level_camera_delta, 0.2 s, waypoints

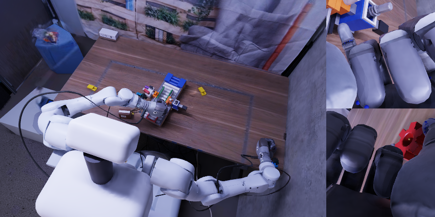R 628 1202 477, 88 25 41, 42 0 -91, 40, tips -53 -140 240, -50 -192 241, -19 -136 143, 4 -133 146, 21 -137 140. L -1 1114 694, 44 35 83, 87 4 -48, 24, tips -80 149 215, -79 181 216, -35 142 113, -14 142 110, 7 145 107. Camera 1221, 0 86 51, 100 0 0

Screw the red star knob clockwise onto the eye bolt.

R500490501500500500460m500500500 L500500500499501501503t500501500i500499500m500500500
